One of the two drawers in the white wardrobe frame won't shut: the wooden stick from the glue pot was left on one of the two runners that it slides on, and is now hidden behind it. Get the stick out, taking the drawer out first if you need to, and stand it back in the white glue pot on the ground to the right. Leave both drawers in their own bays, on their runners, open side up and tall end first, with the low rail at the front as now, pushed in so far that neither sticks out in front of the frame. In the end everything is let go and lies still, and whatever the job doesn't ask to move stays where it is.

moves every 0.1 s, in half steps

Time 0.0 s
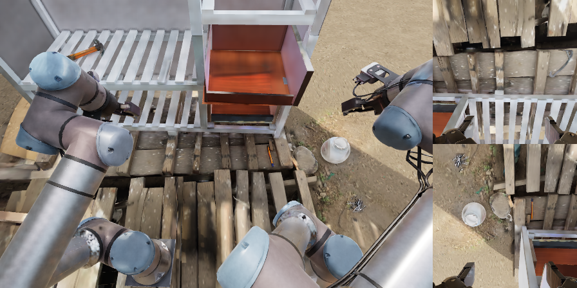C555 R604630369504587549400502504087 L417637375499590544400497504088

R490496507498506502500 L508494500
R479492511496512504500 L514490501
R449482529492528508500 L536474502496500500500
R422472544489542513500 L554460505494500498500
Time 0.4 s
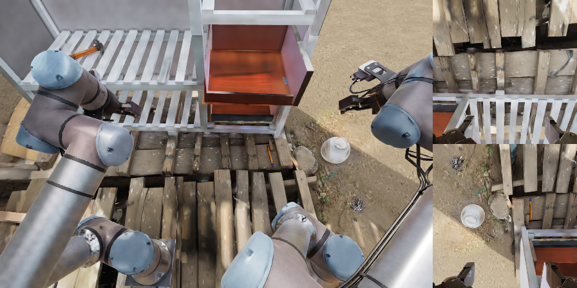C555 R602630370504588548400500508087 L418636375499590544400497504088

R389460564483560519492 L581442508490500499495
R364452577479572523492 L599430509488500499495
R346446586477582525488 L613420510486500499491
R335444591475586527488 L621414510484498499492
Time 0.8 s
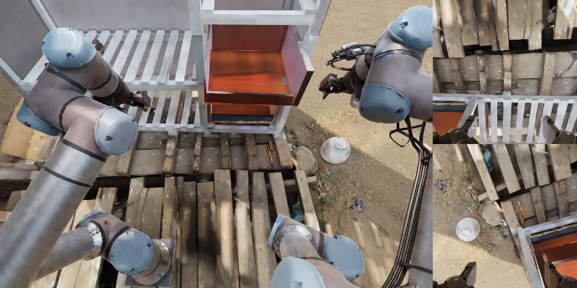C555 R589625378507592539406494532084 L428629376500592540400498504083

R329442593473590527487 L627410509484498499493
R323442596473592527492 L629410509484498499494
R323442596473592527490 L629408509484500499494
R323444596473592527492 L631408509484500499494
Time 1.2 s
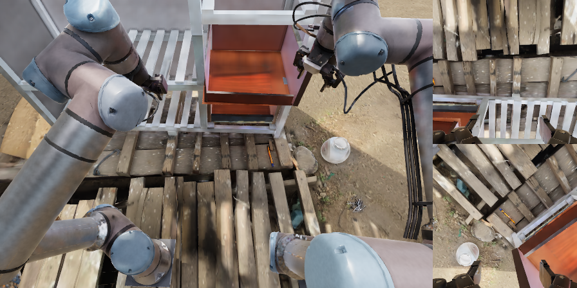C555 R566617391507597524429488569072 L445617378500594533400499503076

R325462596473592525489 L631410509484500499494
R329480595473592525492 L633410509484500499494
R345524590475588521490 L635418511484500499492
R358562586477584519492 L639426513482498499493
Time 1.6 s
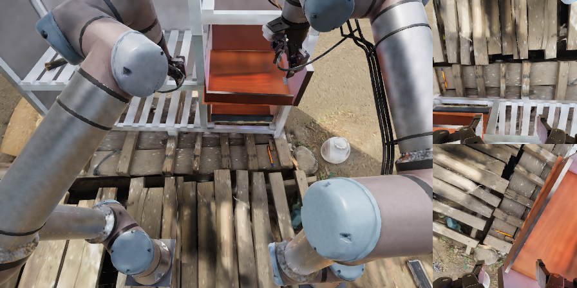C555 R546614402504599511461491592064 L461607379500596526400499503070

R386604576481574515492 L635464519482498499492
R407634567485564511495 L632500525480498499493
R427646558486554507494 L610538526482500499500
R441650551488546505500 L588564527484500501500
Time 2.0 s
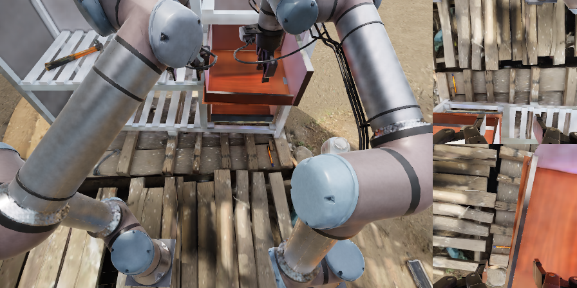C555 R534628411500600503488497599058 L476605382500598519400500503063

R456628540492536502500 L563564523488500501500
R468602532494528500500 L543558520490500501500
R479568519496518500500 L527542513494500500500
R487542513498510500500 L516526507
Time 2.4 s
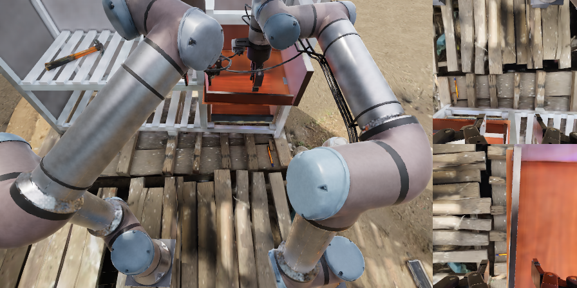C555 R530641415500600501501499600056 L482612384500599514400500503063

R492524506 L508514504
R496512504 L504508502
R498506502 L502504502
R498504502
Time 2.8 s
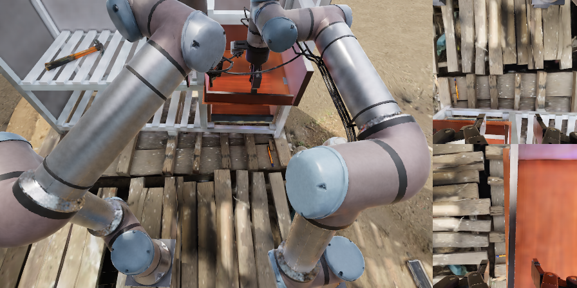C555 R529643415500600500502500600056 L483613384500599514400500503063

hold
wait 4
R502508500
R504518500
R508542502500500500492
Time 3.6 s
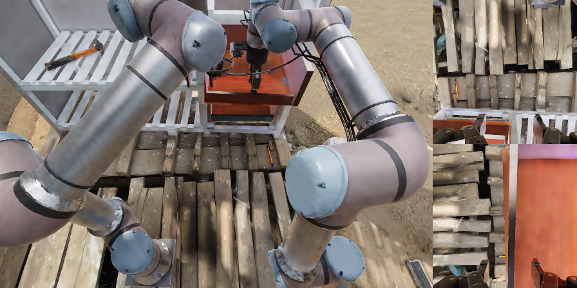C555 R529644415500600500502500600056 L483613384500599514400500503063

R510560503500500500492
R514574505500500500487
R514584505500500500487
R514576505500500500488
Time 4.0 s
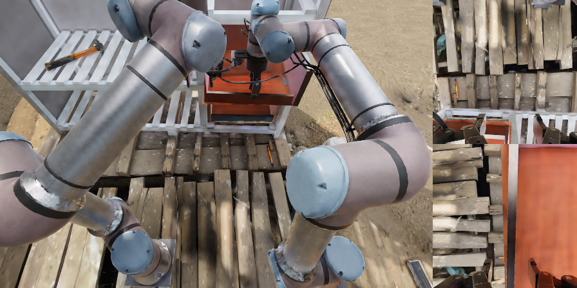C555 R531653416500600500502500600047 L483613384500599514400500503063

R512564503500500500493
R510544501500500500460
R506524502500500500460
R504512500500502500460
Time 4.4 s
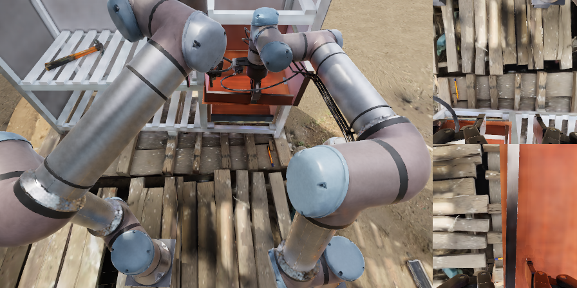C555 R532659416500600500502500600040 L483613384500599514400500503063

R502502500500502500460
R502500500500500500468
R502498498500500500481
R502498498500500500481
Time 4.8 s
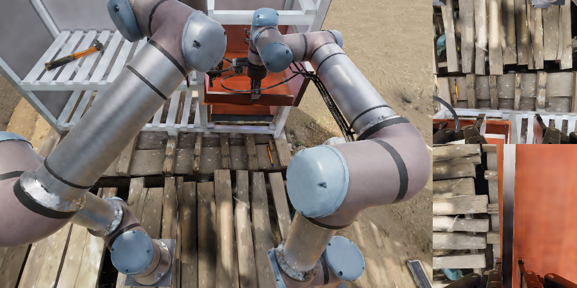C555 R532660417500600500503500600019 L483613384500599514400500503063

R502498498500500500481
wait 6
R501494488
R501490476
R502486454
R501482436
R499484412
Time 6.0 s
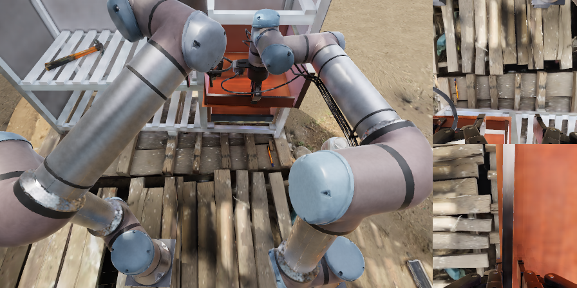C555 R532659412500600499503501600019 L483613384500599514400500503063

R498486394
R497488378
R497492368
R497494362
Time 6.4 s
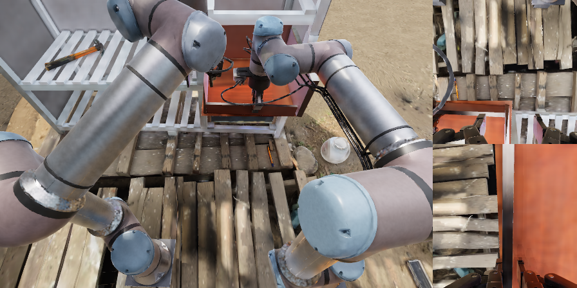C555 R531658399500600499503501600019 L483613384500599514400500503063

R496496360
R496496360
R496496358
R496496360
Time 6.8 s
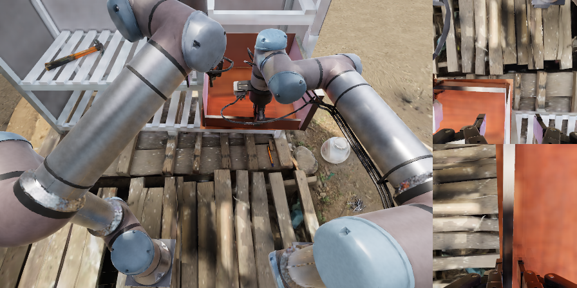C555 R531658382500600500503500600019 L483613384500599514400500503063

R497496362
R498496382
R497498404
R498498434
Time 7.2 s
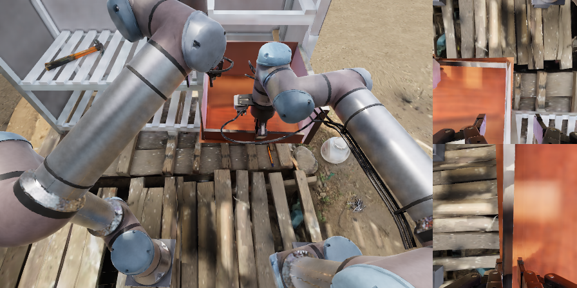C555 R530658367500600500503500600019 L483613384500599514400500503063

R500498460
R501498478
R499498488
R500496494
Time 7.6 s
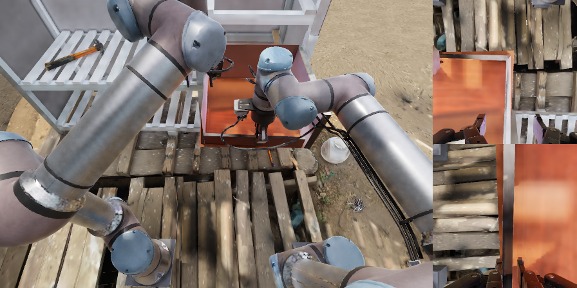C555 R530658364500600500503500600019 L483613384500599514400500503063

R500496496
hold
hold
hold
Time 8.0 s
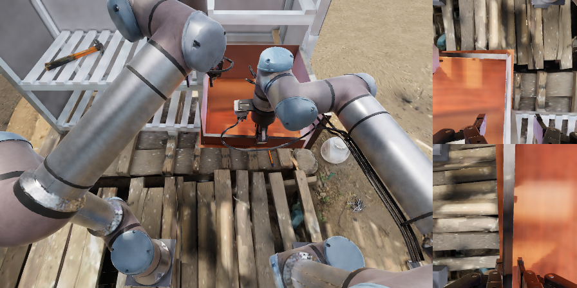C555 R530657363500600500503500600019 L483613384500599514400500503063

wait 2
L500510500500500500495
L500522500500500500495
L500546500500500500488
L500568500500500500488
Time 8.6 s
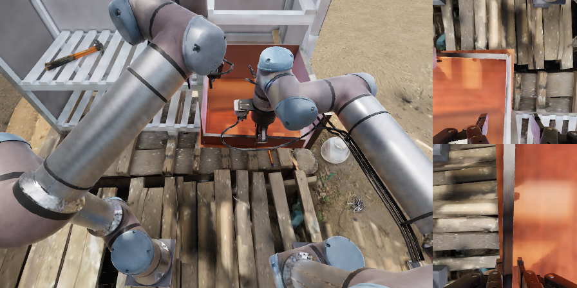C555 R530657363500600500503500600019 L483615385500599514400500503058

L500584500500500500485
L500594500500500500486
L500584498500500500489
L500572498500500500490
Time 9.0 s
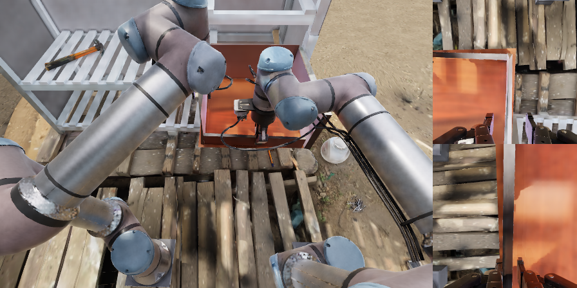C555 R530657363500600500503500600019 L483626385500599514400500503044

L500550498500500500460
L500532498500500500460
L502516500500500500460
L500508500500500500461
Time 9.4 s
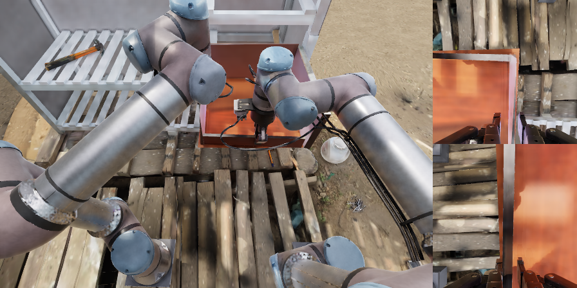C555 R530657364499600500503500600019 L484630384501599514400501503022

R504502500 L496504500498500502476
R506504500 L496502500500500502481
R506504500 L496502500500500502481
R504504500 L496502500500500502481
R504502498 L496502500
R504502498 L496502500
R504502498 L494502500
R504502498 L494502500
R504502498 L494502500
R504502498 L494502500
R504502498498500498533 L498500500
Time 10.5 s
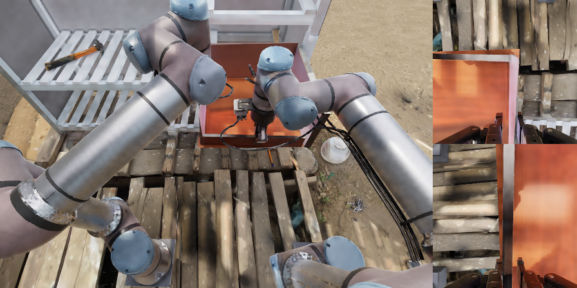C555 R530657364499600500503500600019 L484630384501599514400501503020

R504502498498500498533 L500500500
R504502498498500498533 L504500500
R504502498500500498533 L506498500
R502486500500500500531 L506498500
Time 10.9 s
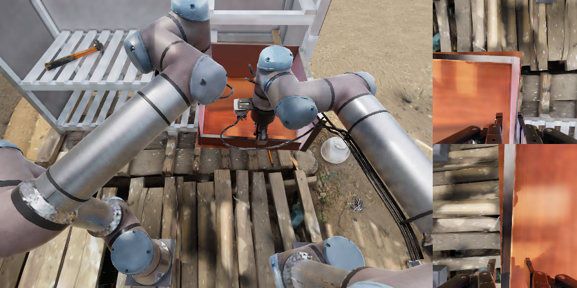C555 R530657364500600500503500600038 L484630384500599514400500503020

R502472500500500500515 L508496502
R507436510502494500500 L506496502
R513402519504488498500 L504496502
R533380552514462493500 L504496502
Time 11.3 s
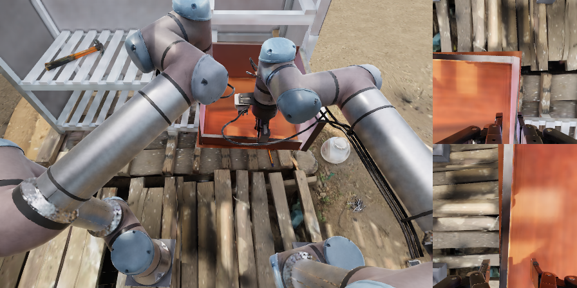C555 R531650365500600501500499600053 L484630384500599514400500503020

R552368581521438489500 L504496502
R570364604531418486500 L504498500
R581364622535404484500 L502498500
R587366632539398480500
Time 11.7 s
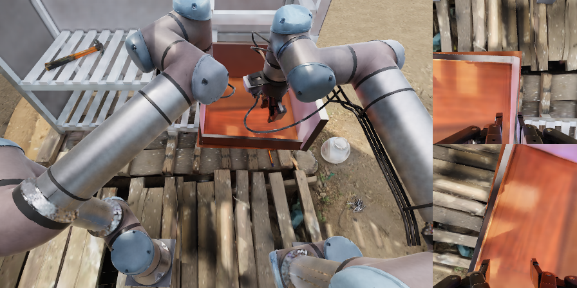C555 R538634376503599513470488595053 L484630384500599514400500503020

R592370639541394478500
R596390647541396472500
R600410653540400468500
R605438661540406462500
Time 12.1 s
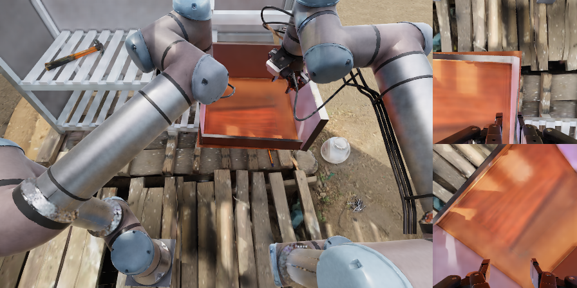C555 R548621392503596529436479574053 L485630384500599514400500503020

R607460665540410458500
R609476666542414454500
R609486666541416452500
R607494665541418452500
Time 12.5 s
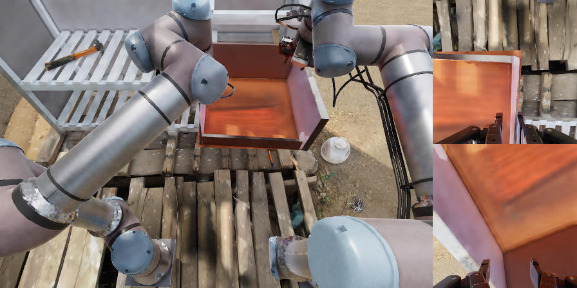C555 R562616414505587549408484537053 L485630384501599514400500503020

R605500661540422454500
R583524636532438462500
R564546611523454473500
R540568582515470481495
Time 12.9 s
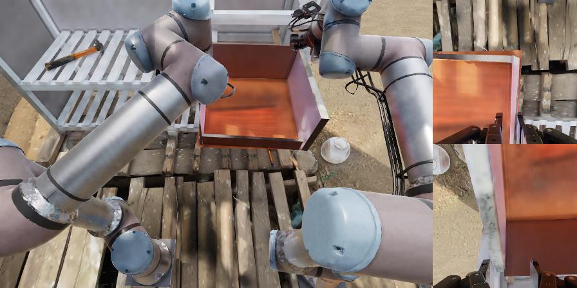C555 R572617431503578562400497509053 L485630384501599514400500503020

R523584561507482490495
R512584545504490494494
R506580534
R503560522500498500460
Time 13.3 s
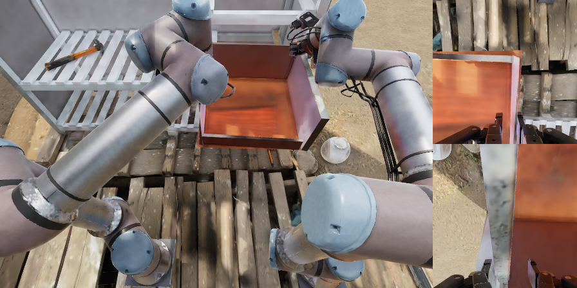C555 R574626438502577564400500503048 L485630384501599514400500503020

R503540512500500500460
R500524506500500500460
R500514502498500500460
R500508500498500500461
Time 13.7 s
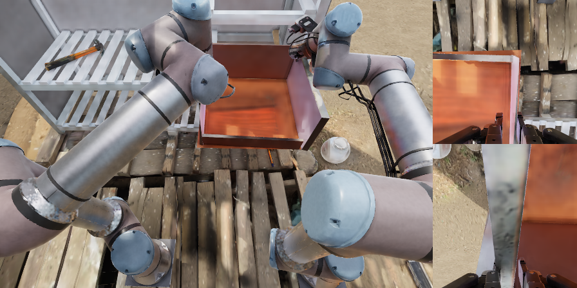C555 R575629439503576565400501503024 L485630384500599514400500503019

R496508498498500502477
R494508496498498502481
R494508496498498502481
R494508496498498502481
R494508496
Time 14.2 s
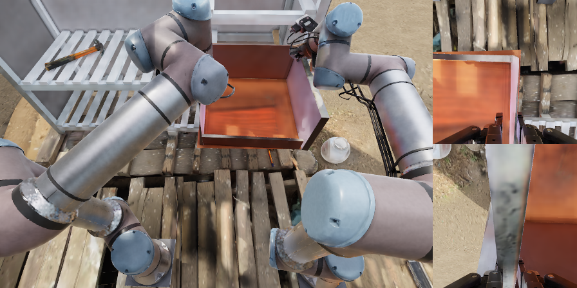C555 R576629439502576565400500503019 L484630384500599514400500503020

R494508496
R494508496
R494508496
R494508496
R494504496502500504490 L500494500504500502490
R494498496506500506490 L498490500508500504490
R494490494515500511490 L494482496517500509490
R492482492523500515490 L492474492525500513490
